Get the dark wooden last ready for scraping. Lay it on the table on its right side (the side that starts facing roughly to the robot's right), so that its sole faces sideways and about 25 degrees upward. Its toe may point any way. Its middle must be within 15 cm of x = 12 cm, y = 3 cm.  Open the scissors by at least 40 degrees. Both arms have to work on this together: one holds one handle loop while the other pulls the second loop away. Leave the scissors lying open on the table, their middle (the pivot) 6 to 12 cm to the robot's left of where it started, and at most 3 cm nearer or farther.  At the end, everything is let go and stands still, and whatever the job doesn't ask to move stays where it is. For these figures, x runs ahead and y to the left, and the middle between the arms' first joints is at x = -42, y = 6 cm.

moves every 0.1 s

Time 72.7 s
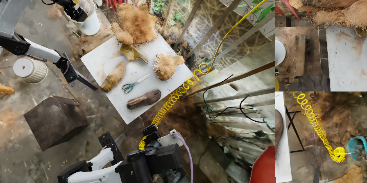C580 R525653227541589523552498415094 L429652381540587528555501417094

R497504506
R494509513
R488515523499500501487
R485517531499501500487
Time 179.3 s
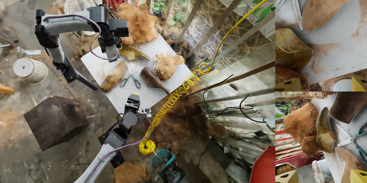C580 R496682278525543587488590459050 L463679341499600501404500472050

L499498496
L499499497
L499500497
L498501497
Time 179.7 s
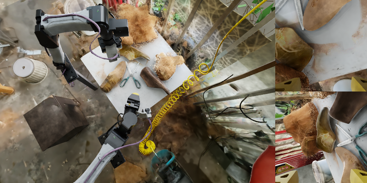C580 R496682278525543587488590459050 L464678341500600501404501471050

L498501497
L497502498
L497502498
L505505501499503500496
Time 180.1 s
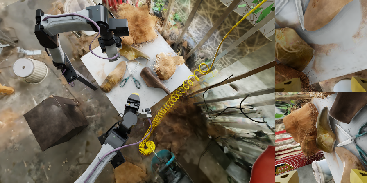C580 R496682278525543587488590459050 L464678341501600501404501471050

L512507503500504498500
L526511507501508493486
L540516510503511489488
L547518512503512486493
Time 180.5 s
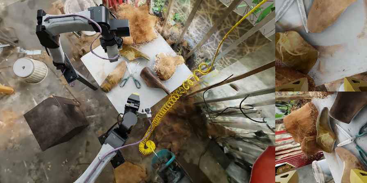C580 R496682278525543587488590459050 L467680341503600501403504477035

L554519515504512483487
L558520518504513482488
L557520517504512482494
L558522518504513482488
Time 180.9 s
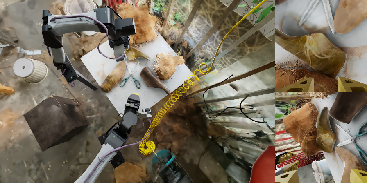C580 R496682278525543587488590459050 L479684344516599502402516488021

L559522517504514482488
L558520516504513482493
L559521516505513482494
L560521516505513482494
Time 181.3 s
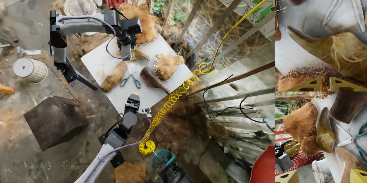C580 R496682278525543587488590459050 L492689348528596502404528500005

L556519515504512483500
L556521515505512485496
L557521515505512487500
L551515513505510488500
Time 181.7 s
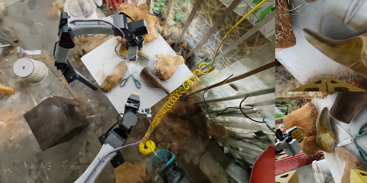C580 R496682278525543587488590459050 L503697350535594501407535511000

L550516513505510489500
L548519513505510491500
L544516513505508491500
L540523512505508494500
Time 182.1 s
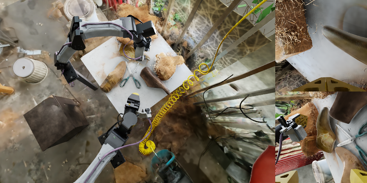C580 R496682278525543587488590459050 L514702352539592501410538520000

L536528512505508496500
L530532511504506498500
L519539509502504502500
L509539507501502504500
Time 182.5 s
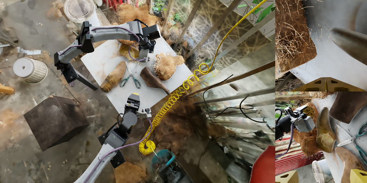C580 R496682278525543587488590459050 L521711353537593500410536526000

L508534507501501503500
L508523507
L508515505
L508511503502501497500
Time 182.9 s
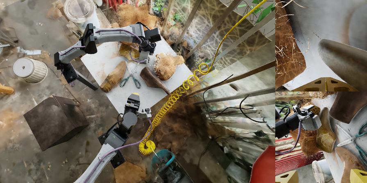C580 R496682278525543587488590459050 L520716353533594500409532526000

L506511500502500496500
L504509496502500497500
L504502494502500496500
L507491495502500494500
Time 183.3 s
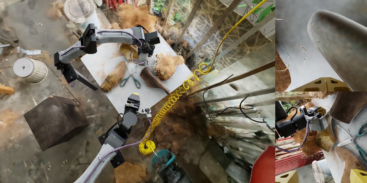C580 R496682278525543587488590459050 L518722352529596499408528526000

L509487495502500492500
L509487494502500492500
L508488494502500492500
L509488495503499493500
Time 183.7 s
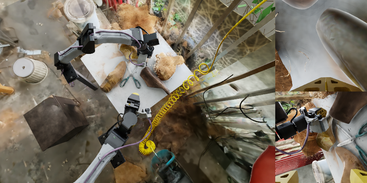C580 R496682278525543587488590459050 L517722350530595499408529526000

L509489496503499493500
L510489497502499493500
L509490499502499493500
L510490501502499493500
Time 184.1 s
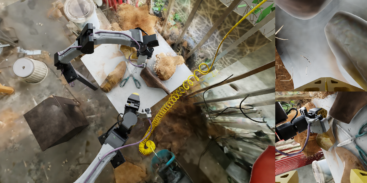C580 R496682278525543587488590459050 L516722349530595499408529526000

L510490501502500493500
L510490501502500494500
L510490502502500494500
L510490501502500494500
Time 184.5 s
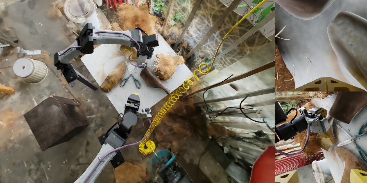C580 R496682278525543587488590459050 L517721349531595500408530526000

L509491502502500494500
L507493502502500496500
L505496502
L502500502
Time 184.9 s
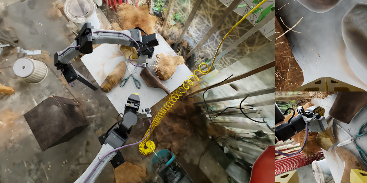C580 R496682278525543587488590459050 L518719349535594501410533527000

hold
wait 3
L501500501
L502500503
L503499506
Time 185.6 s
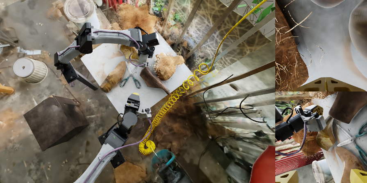C580 R496682278525543587488590459050 L520717349538593502411536527000

L502501508
L500503508499500503500
L498509511499500504500
L494507513498499504500
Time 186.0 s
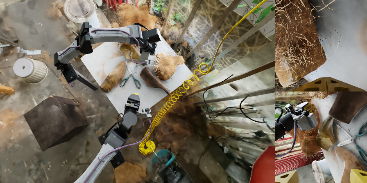C580 R496682278525543587488590459050 L523709351542590503413540528000

L493502513498500502500
L487492510497498501514
L482481505496497499506
L470470499495494499505
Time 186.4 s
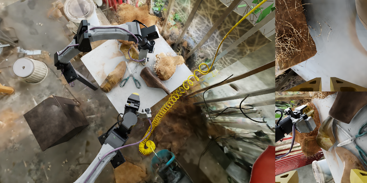C580 R496682278525543587488590459050 L519708354540592503411538526006

L464460496494491497500
L459458495492488497508
L456463495492487498507
L457473499491486501514
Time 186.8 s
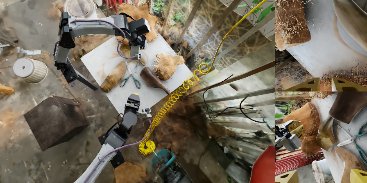C580 R496682278525543587488590459050 L506693352543590503411542516014

L457482502491486502511
L461490504491487504506
L458493505491487506514
L457491504491487506513
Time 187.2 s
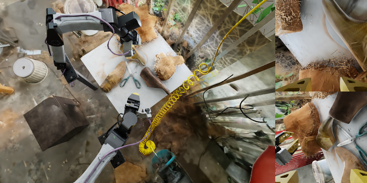C580 R496682278525543587488590459050 L495686353542590504409542503031

L456491504491487506507
L458492503492488505512
L464495502492490505512
L469499501493492505506
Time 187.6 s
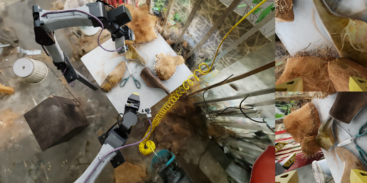C580 R496682278525543587488590459050 L485680355541591504409541492046

L474503500493493505500
L477505500494494505500
L481505499494495505500
L483504500495496504500
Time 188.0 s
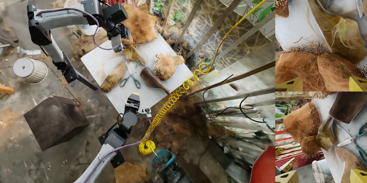C580 R496682278525543587488590459050 L480679355539592504409539487046

L484504499495496504500
L483503500495496504500
L483503499495496504500
L485504499495496504500
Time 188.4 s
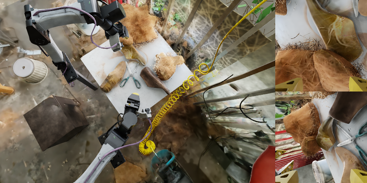C580 R496682278525543587488590459050 L478677356539592504409539484046

L488506499495497504500
L490508498496498503500
L491508498496498503500
L492508498496498503500
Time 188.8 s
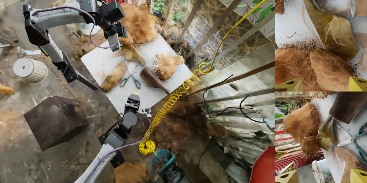C580 R496682278525543587488590459050 L476677356538593503409538483046

L494506499497498502500
L495506499497499502500
L496504499
L498502499
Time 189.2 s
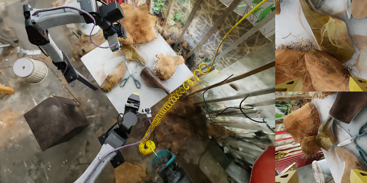C580 R496682278525543587488590459050 L475679355536593501409536481046

hold
hold
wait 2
L503504497502498498500
L507508493503496495500
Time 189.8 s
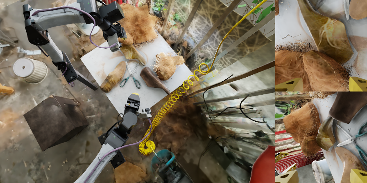C580 R496682278525543587488590459050 L474680355536593501409535479046

L516516485506492490489
L526519480509489484489
L528513485509490485494
L533510489510488481489
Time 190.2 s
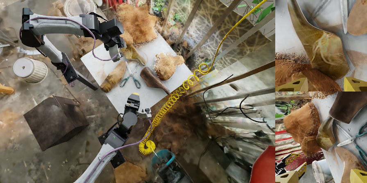C580 R496682278525543587488590459050 L476689347541591507412541476033

L538509491511485478489
L532508493510487481494
L535508488510486479488
L539508488511484477488
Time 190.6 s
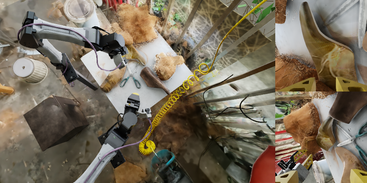C580 R496682278525543587488590459050 L481695342551584519421555472017

L533509492510486480494
L534514489510485480493
L535517488510484479493
L530514492509486482500
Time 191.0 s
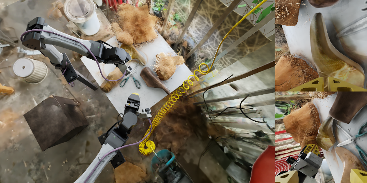C580 R496682278525543587488590459050 L488701336560574531433567470004

L528516495507488485496
L528515499506490486500
L529519503505491488500
L525523503504494491500
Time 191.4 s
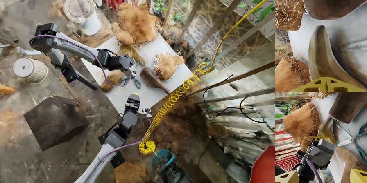C580 R496682278525543587488590459050 L494708335563567538440574468000

L520518503503496493500
L518512502502497494500
L516510502502497494500
L515512502502498495500
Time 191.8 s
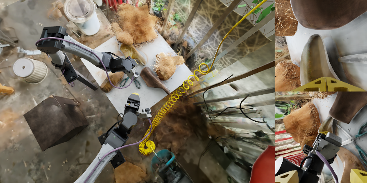C580 R496682278525543587488590459050 L497713335564566539442575468000

L515511502503498496500
L514510503503498496500
L513506503503498496500
L513505503503498496500
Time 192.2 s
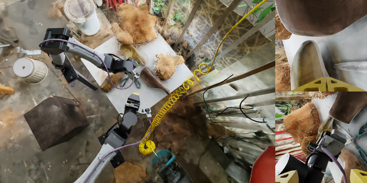C580 R496682278525543587488590459050 L498716335564566539442575468000

L514505504503498496500
L514506504503498496500
L513505504503498496500
L513501504503498496500
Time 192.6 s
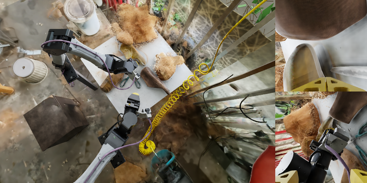C580 R496682278525543587488590459050 L498718335564566539442575468000

L512498504502498496500
L512498504503498496500
L512498503503498496500
L512498503503498496500
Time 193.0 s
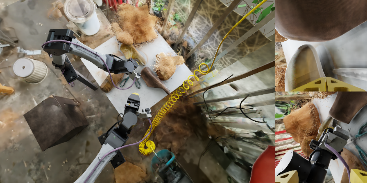C580 R496682278525543587488590459050 L499718335565565539443576468000

L509498502502498497500
L505498502502499498500
L502498501
hold
